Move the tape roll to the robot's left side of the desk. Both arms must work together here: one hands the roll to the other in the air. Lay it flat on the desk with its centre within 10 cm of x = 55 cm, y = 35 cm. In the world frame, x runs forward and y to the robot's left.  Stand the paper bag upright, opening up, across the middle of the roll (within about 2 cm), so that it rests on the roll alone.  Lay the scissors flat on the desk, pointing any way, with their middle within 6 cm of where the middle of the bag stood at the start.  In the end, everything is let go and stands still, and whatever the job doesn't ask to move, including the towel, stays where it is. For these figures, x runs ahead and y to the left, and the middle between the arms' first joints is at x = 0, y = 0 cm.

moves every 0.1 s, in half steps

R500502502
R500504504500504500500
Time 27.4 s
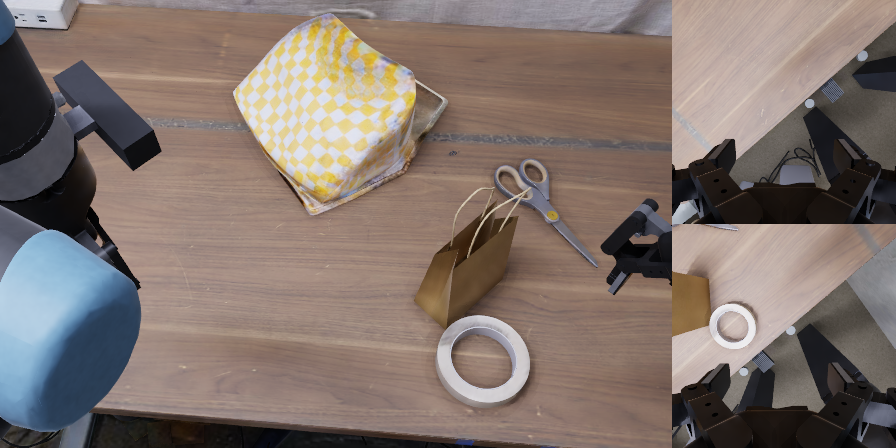C557 R570636312500600499570500429085 L447633324501600504568502427085

R500510508500510500500
R501518514500518500500
R501526520500524500500
R501536526498532500500
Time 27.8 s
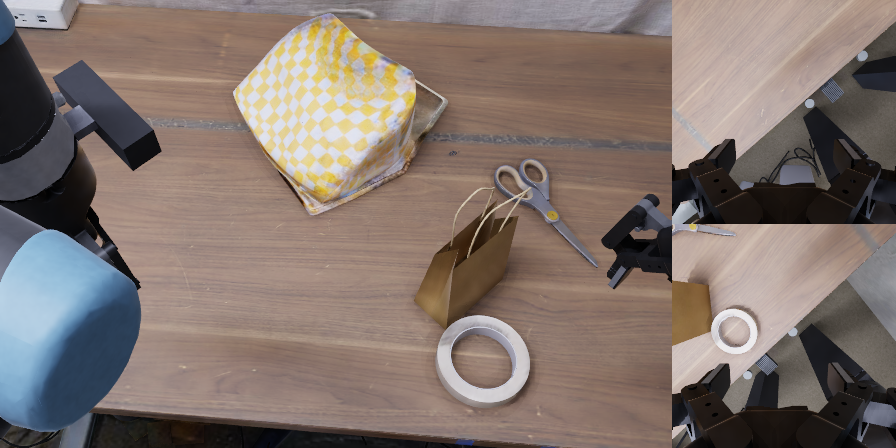C557 R570638314500600500565500424085 L447633324501600504568502427085

R501544532498540500500
R500552536498546500500
R498560540498552500500
R498566544498558500500
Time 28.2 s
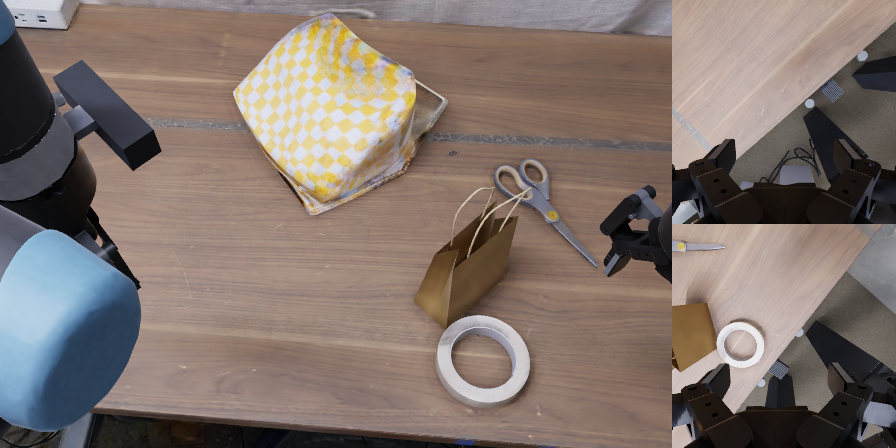C557 R570642318500600500553500415085 L447633324501600504568502427085

R496572546498562500500
R494578546498566500500
R492582546498570500500
R488588547498574500500
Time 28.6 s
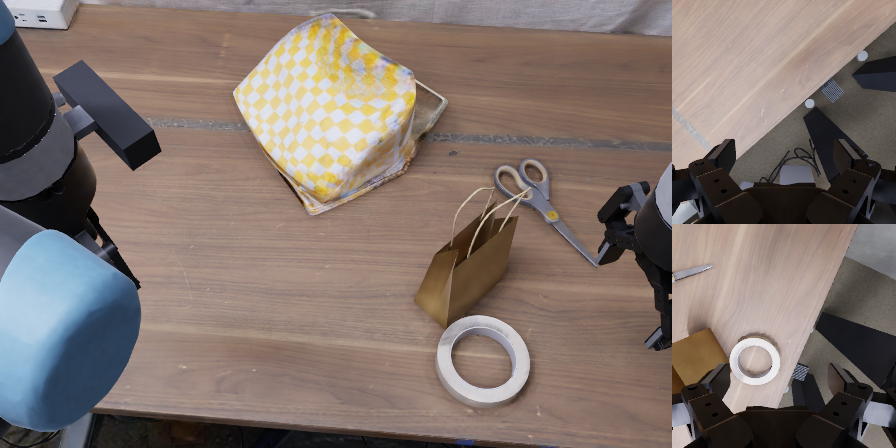C557 R570650323500600500529500404085 L447633324501600504568502427085

R486590545500576500500
R482594543500578500500
R480596541500580500500
R478598537498582500500
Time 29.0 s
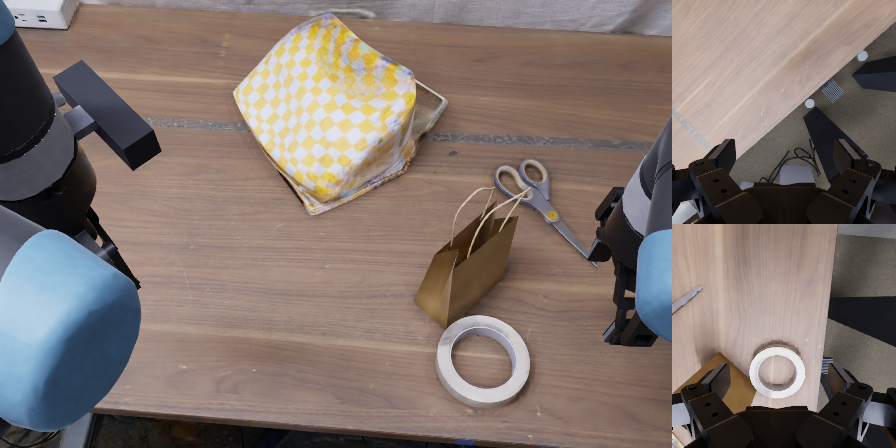C557 R568662330500600500493500400085 L447633324501600504568502427085

R476598535498582500500
R473598531498580500500
R473598527498580500500
R471596523498578500500
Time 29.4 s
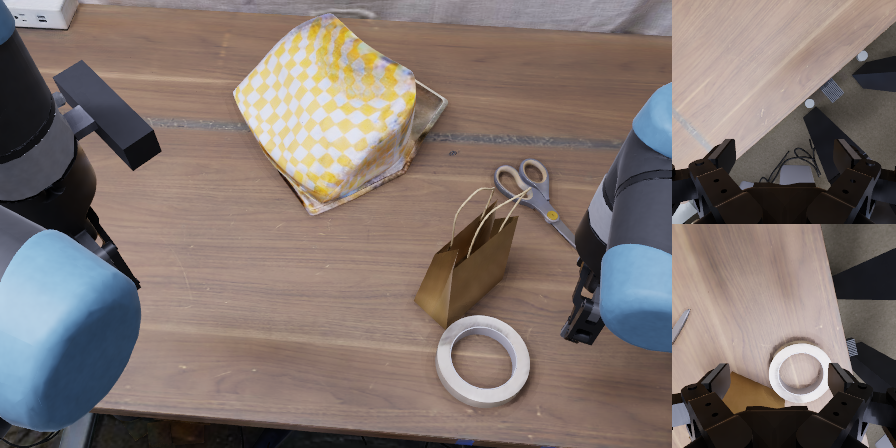C557 R566673335500600500460500408085 L447633324501600504568502427085

R471594517498576500500
R471590513498572500500
R470586509500570500500
R472582507500566500500
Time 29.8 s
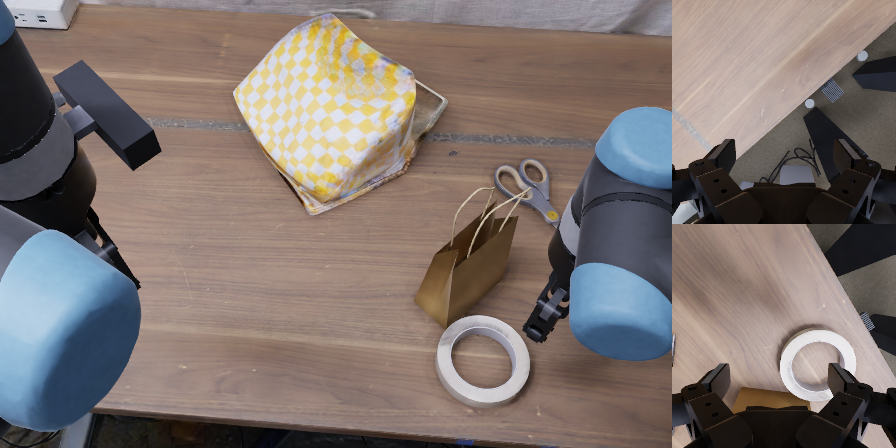C557 R562683337500600500434500425085 L447633324501600504568502427085

R472576505500560500500
R474570501498556500500
R476562499498550502500
R478554497498544502500
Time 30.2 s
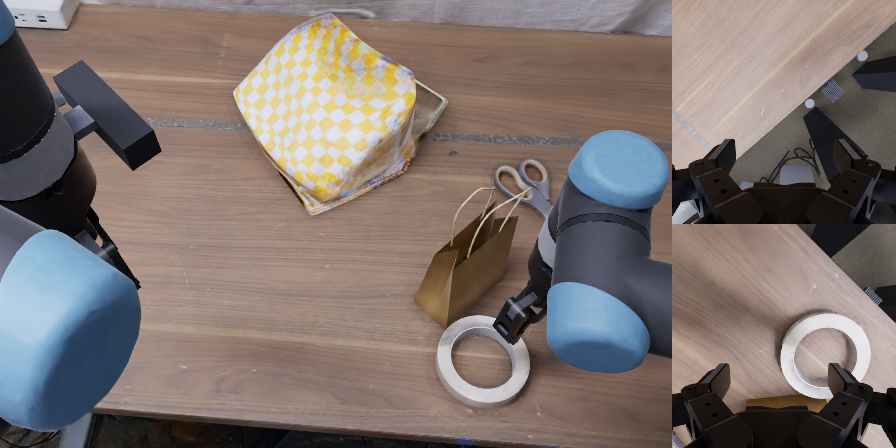C557 R560691338500600501418501443085 L447633324501600504568502427085

R482546497498536502500
R484538495498528500500
R488530495498520500500
R492520494498512500500
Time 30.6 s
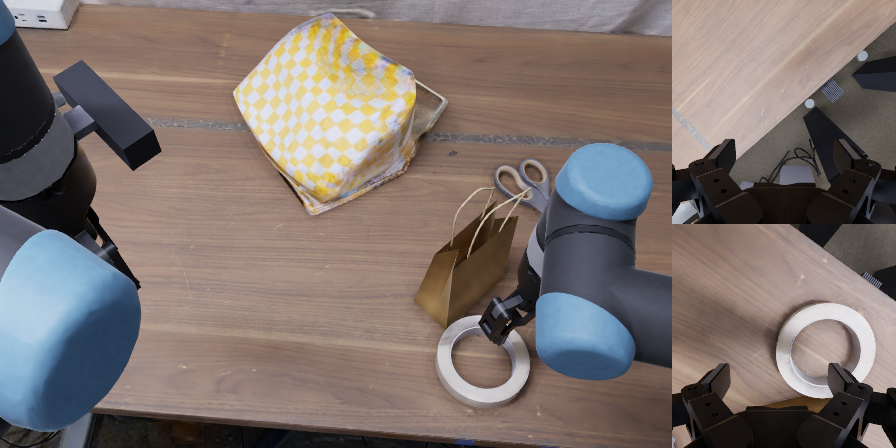C557 R558695338500600501411500454085 L447633324501600504568502427085

R494514494498508500500
R496510494
R496508494
R498508494
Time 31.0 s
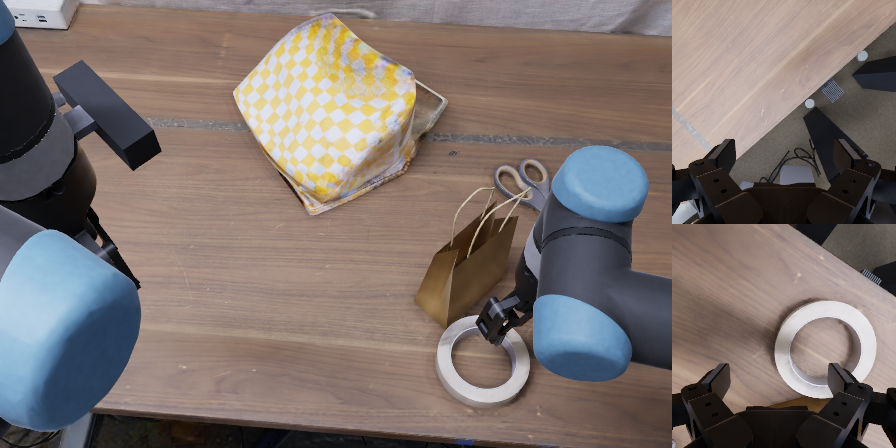C557 R558696338500600500410500456085 L447633324501600504568502427085

R498506494
R498506494
R498504496
R498504496
R498504496
R498504496
R500504496
R500502496
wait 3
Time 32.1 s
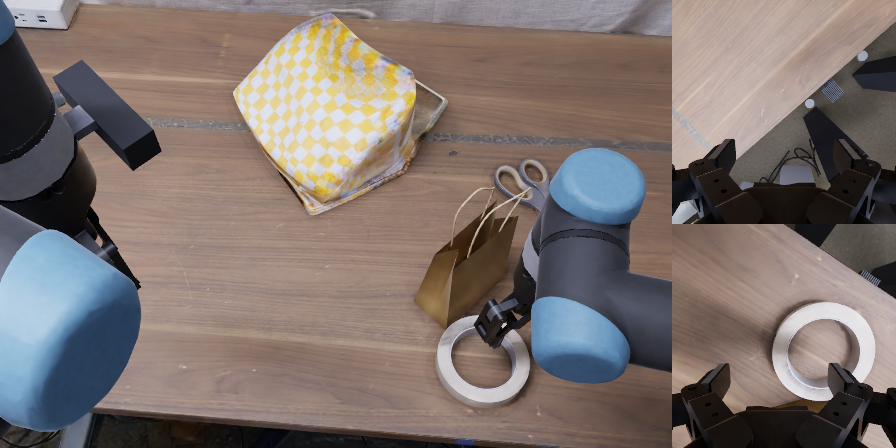C557 R557696338500600500410500457085 L447633324501600504568502427085

R500512498500500500462
R498524496500500500462
R498536494500500500462
R498544494
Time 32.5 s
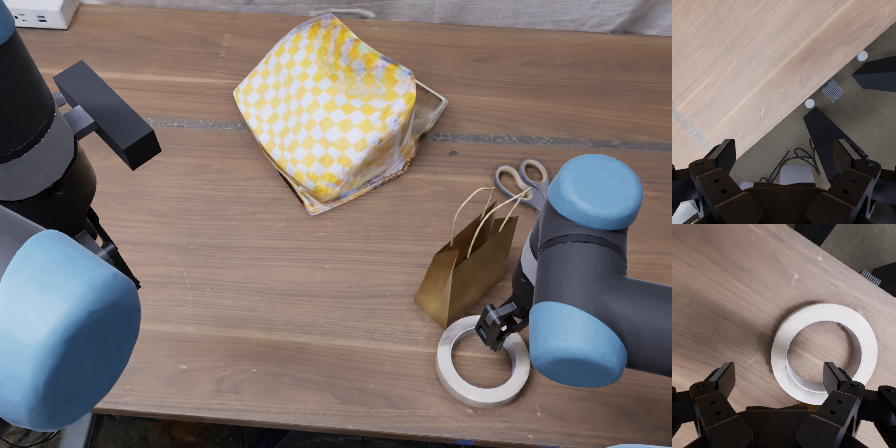C557 R557699337500600500410500456069 L447633324501600504568502427085

R498536494500500500470
R500538496500500500485
R500540498
R500544498
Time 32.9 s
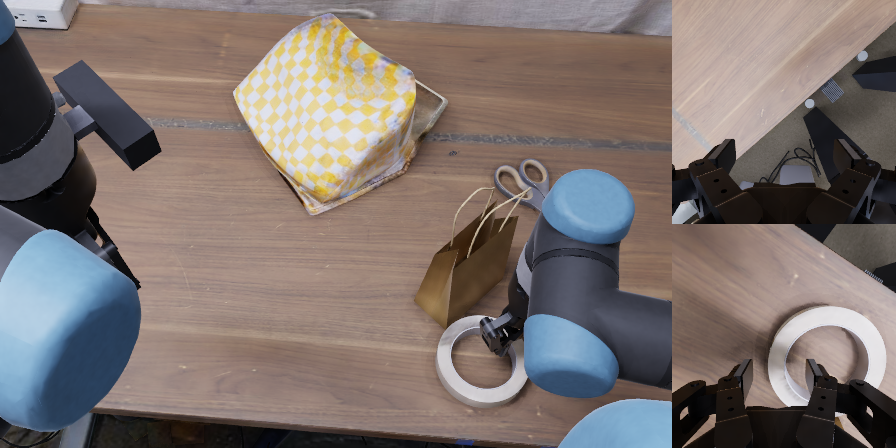C557 R557703337500600500410500456047 L447633324501600504568502427085

R500536500
R500530500500500500487
R500522500500500500487
R500514500500500500460
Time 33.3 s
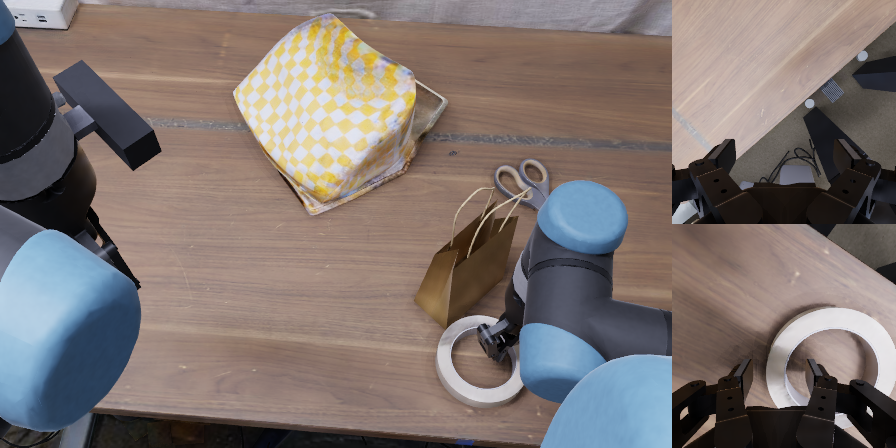C557 R557707337500600500410500456047 L447633324501600504568502427085

R500510500500500500460
R500506500500500500460
R500504500500500500466
R500502500500500500474
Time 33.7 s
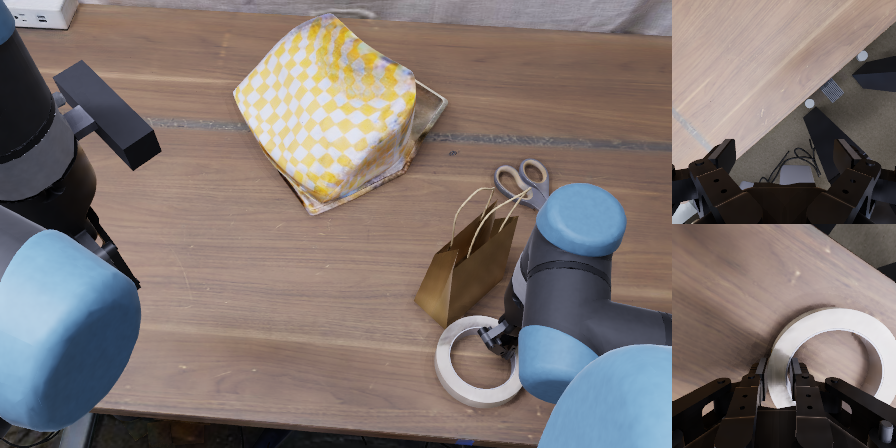C557 R557708337500600500410500456019 L447633324501600504568502427085

R500500500500500500481
R500500500500500500481
R500500500500500500481
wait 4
R504488496
R508478492
R511468487
R513460485
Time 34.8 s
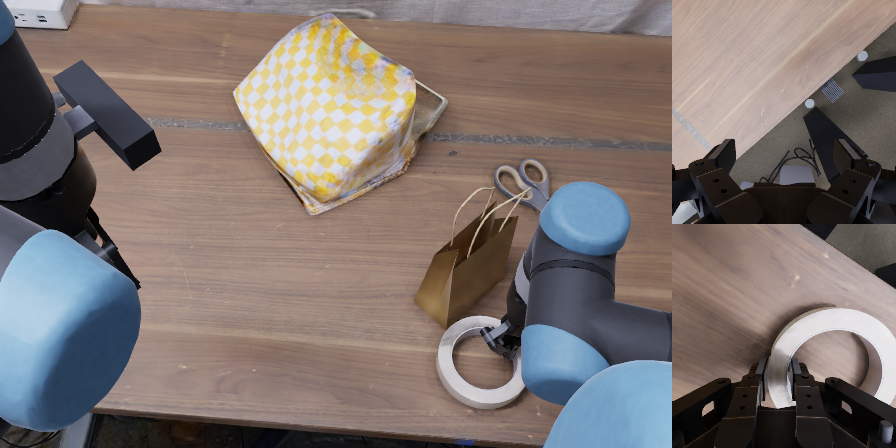C557 R558706336500600500410500456019 L447633324501600504568502427085

R515456485
R515454485
R515452485
R515452483
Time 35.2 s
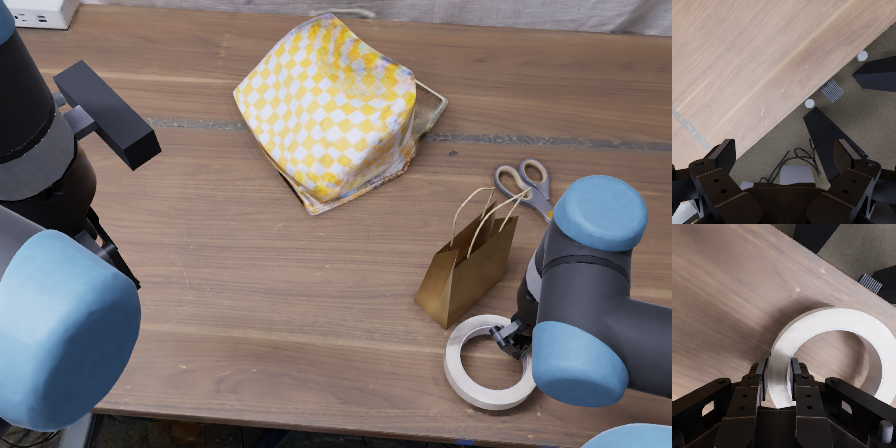C557 R559701334500600499410500456019 L447633324501600504568502427085

R513460487
R510470492
R508480496
R506488500
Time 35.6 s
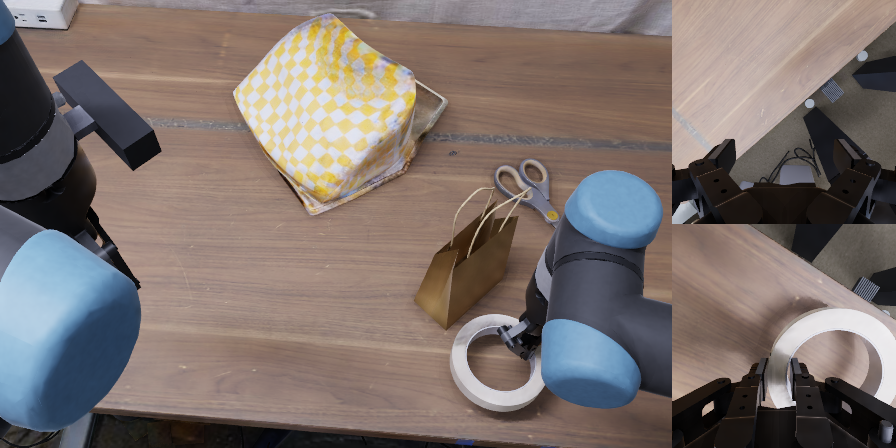C557 R560698332500600499410500456019 L447633324501600504568502427085

R504492502
R502494502
R502494502
R502494502
R502496502
R502496502
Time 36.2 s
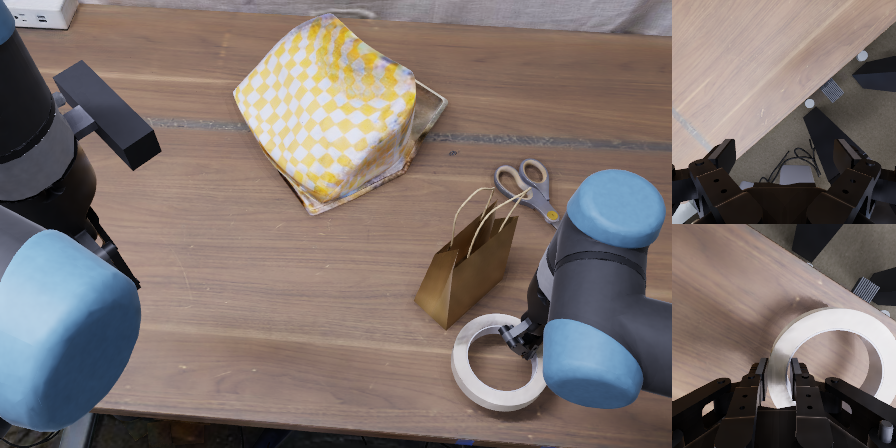C557 R560697332500600499410500456019 L447633324501600504568502427085

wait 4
R500490504
R498460506500498500490
R494418508500496500490
R490368504500492500490
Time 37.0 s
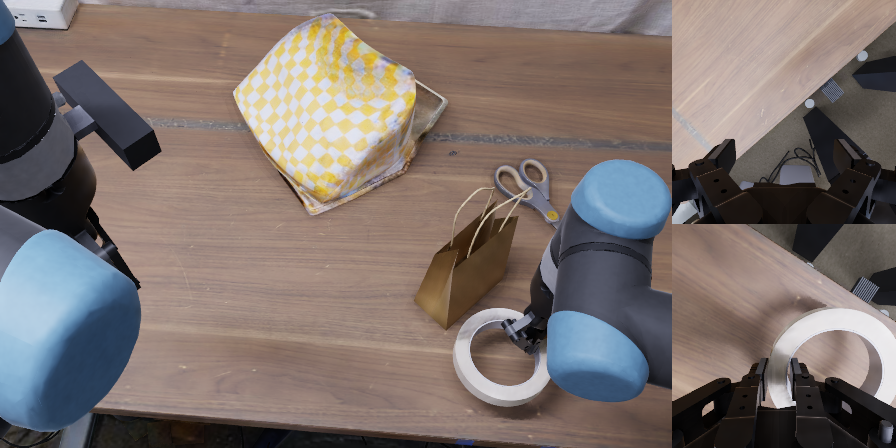C557 R561692333500600500410500456019 L447633324501600504568502427085

R482322495500490500490
R475286477500488500490
R468268457500488500490
R463272438500488500490
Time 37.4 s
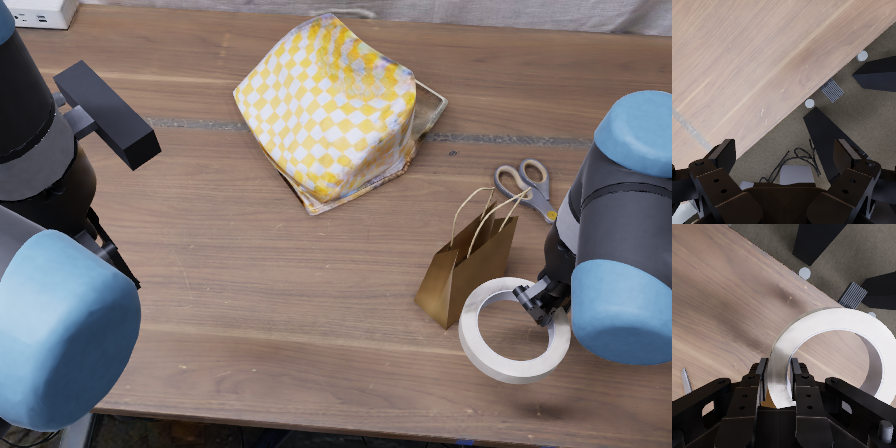C557 R558669331500600500412500452019 L447633324501600504568502427085

R463296430500490500490
R469342435500492500490
R478396453
R485440471
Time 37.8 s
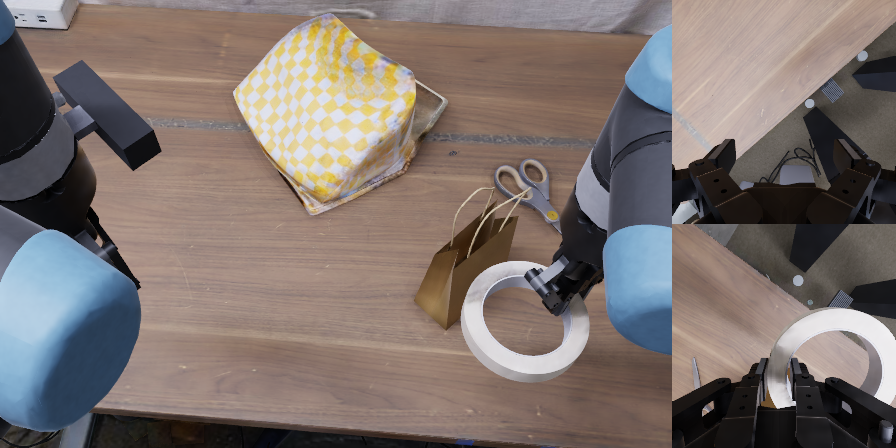C557 R555648324500600500414500449019 L447633324501600504568502427085

R491470484
R496486492
R496494496
hold
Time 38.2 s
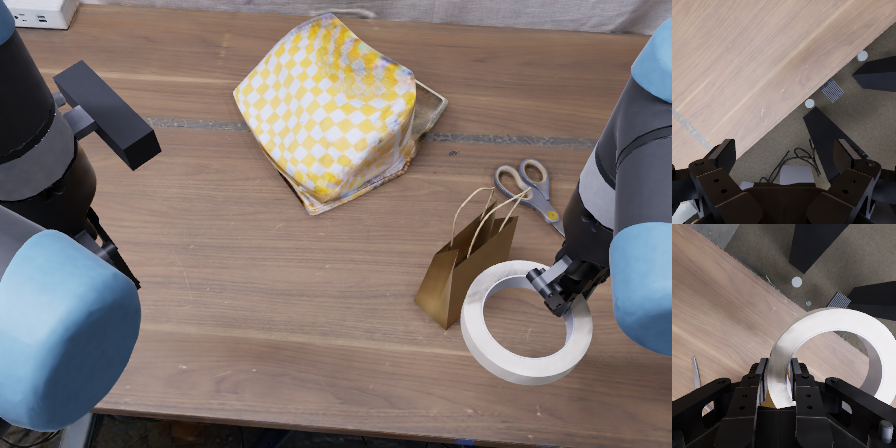C557 R554646323500600500414500449019 L447633324501600504568502427085

hold
R493494512500496500490
R476484547500488500490
R446474596500478500490
R407468650500466500490
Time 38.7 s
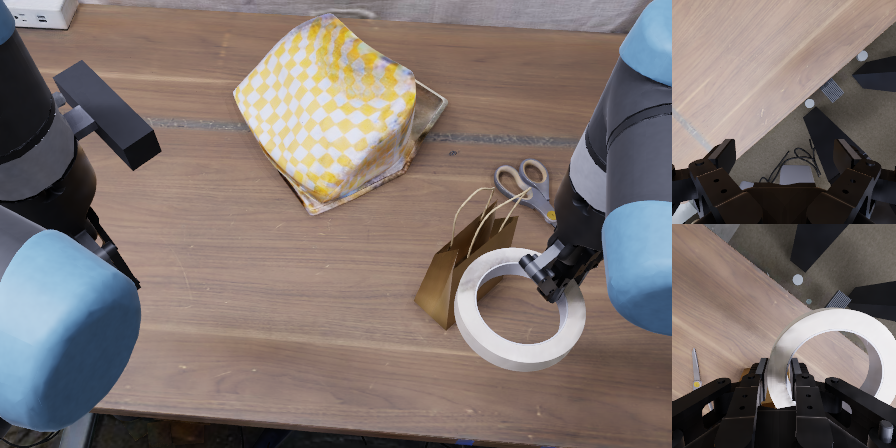C557 R551644328500600500416500445019 L447633324501600504568502427085

R361470696500456500490
R377480664500462500490
R340494679500458500490
R308512681500456500490
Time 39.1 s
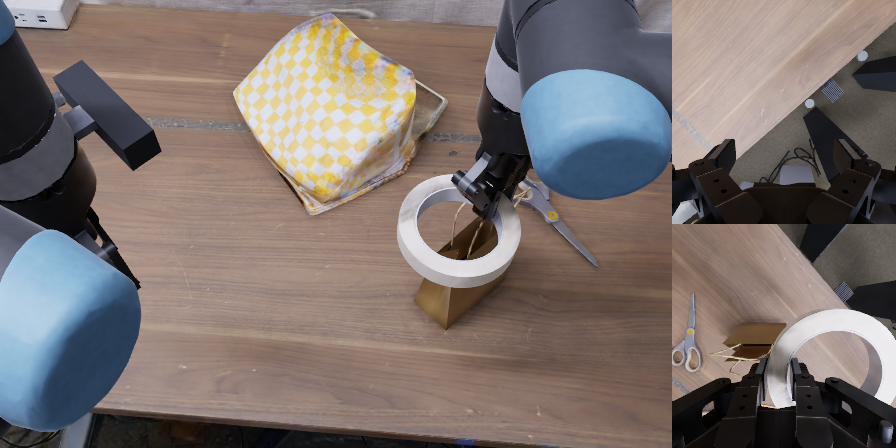C557 R538640346500600500426500433019 L447633324501600504568502427085

R340516641500466500490
R320530638500464500490
R323538618500466500490
R344538595500472500490
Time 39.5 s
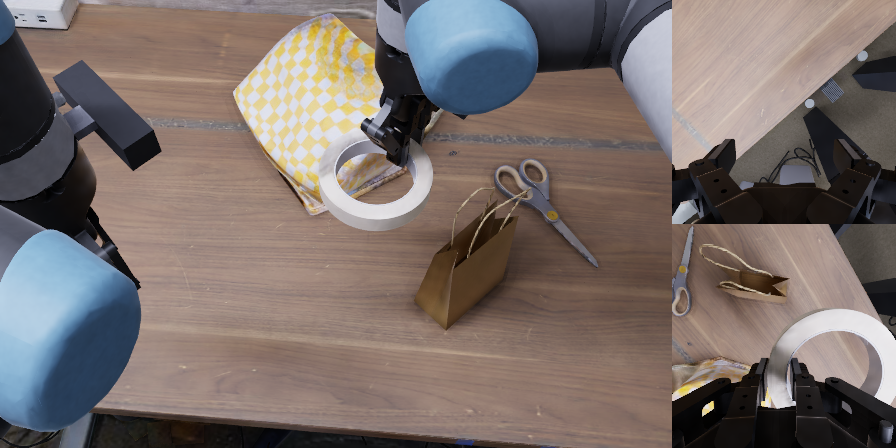C557 R515642366500600500438500421019 L447633324501600504568502427085

R385532565500480500490
R428522539500488500490
R461516522500494500490
R480510511
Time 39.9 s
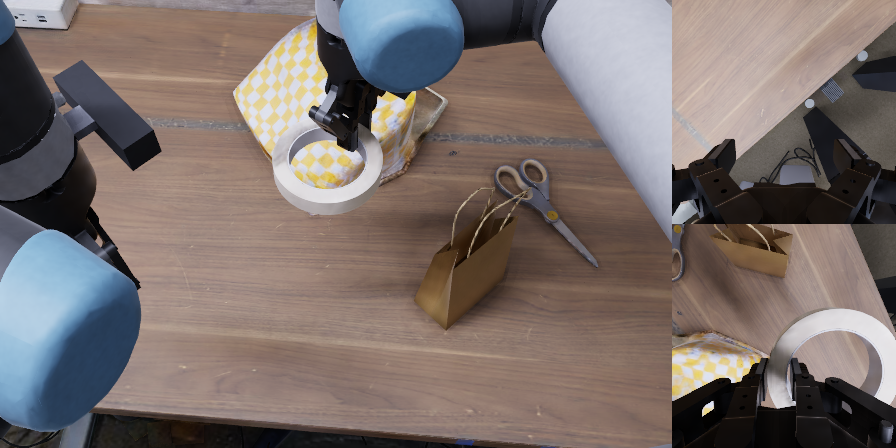C557 R504645372500600500444500417019 L447633324501600504568502427085

R490508506
R494508504
R496508504
R496506502
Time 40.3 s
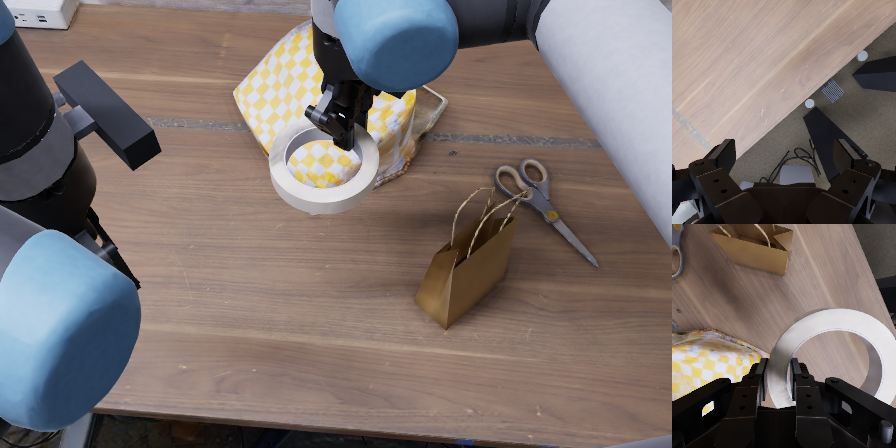C557 R504645372500600500444500417019 L447633324501600504568502427085

R498506502
R498504502
R498504502
R498504502
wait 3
L504502504
L515504511504502494500
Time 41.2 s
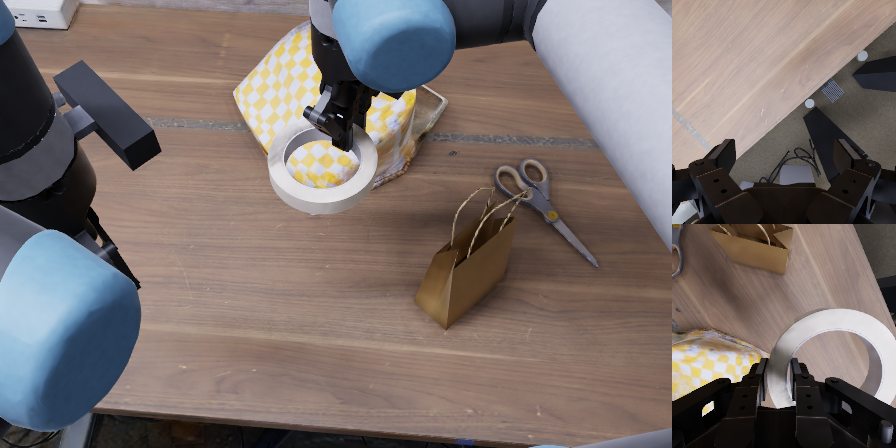C557 R503646372500600500444500417019 L447633324501600504568502427085

L533508525505502488500
L554514540511506481500
L576518555515508473500
L595520568519510467500
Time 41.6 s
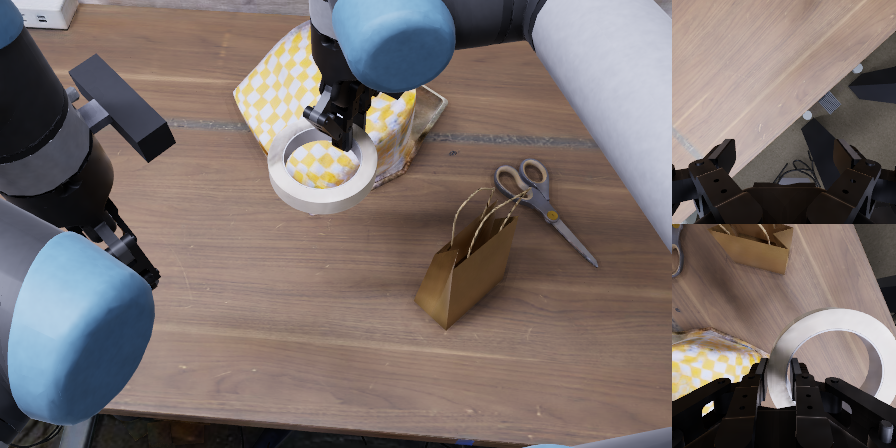C557 R503646373500600500444500417019 L453634328508599508567500426085

L609520575522514461500
L622518579526516457500
L628514578530518455500
L629510574532520453500
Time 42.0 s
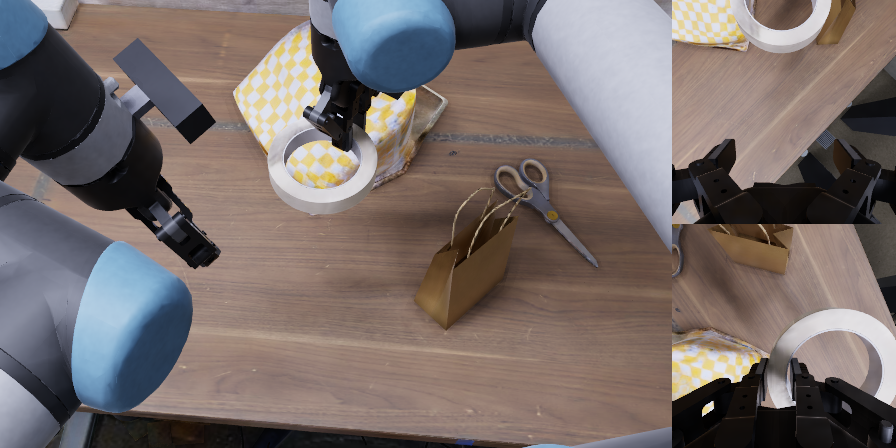C557 R503646373500600500444500417019 L465636336523596515563497422085

L627504568532522453500
L621498559532524453500
L612494547532524455500
L602490536532524457500
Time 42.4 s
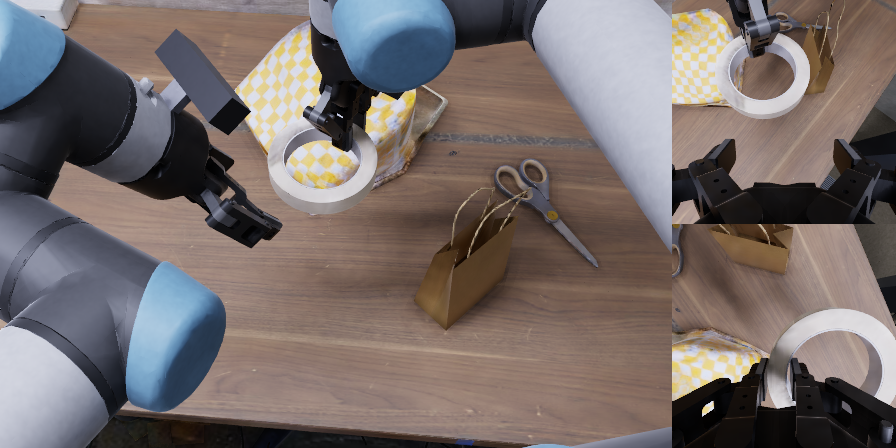C557 R503646373500600500444500417019 L480637344543587525555496417085

L587488526528522463500
L573486517527520467500
L559488511521518473500
L542490506515514481500
